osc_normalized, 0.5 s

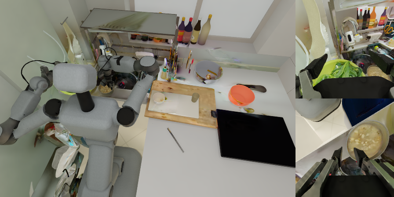R 391 58 306, 4 7 -100, 50 86 8, 33. L 417 324 523, 93 -26 -26, -27 -96 -1, 100. Camera -383 -387 1336, 57 8 -82, 15 -99 0

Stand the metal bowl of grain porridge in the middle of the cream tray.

[0.011, 0.038, -0.287, 0.005, -0.001, -0.002, 0.41, 0.000, 0.000, 0.000, 0.000, 0.000, 0.000, -1.00]
